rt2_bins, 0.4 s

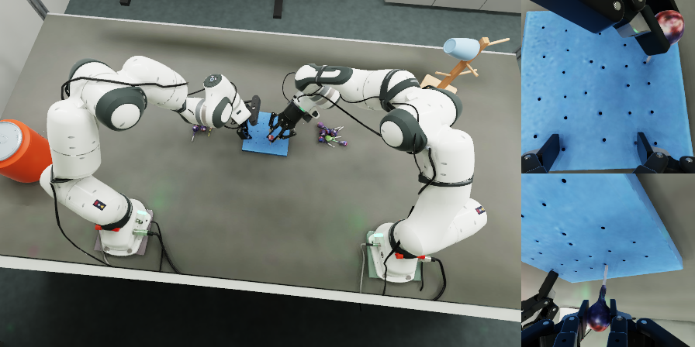R 372 -17 73, -58 58 -58, -62 -77 -14, 26. L 431 74 18, -1 -37 -93, -100 5 -1, 85. Camera -200 -5 1206, 34 2 -94, 9 -100 2

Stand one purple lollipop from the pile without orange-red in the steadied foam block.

0 129 127 128 133 123 134 254 128 128 128 128 128 128 14
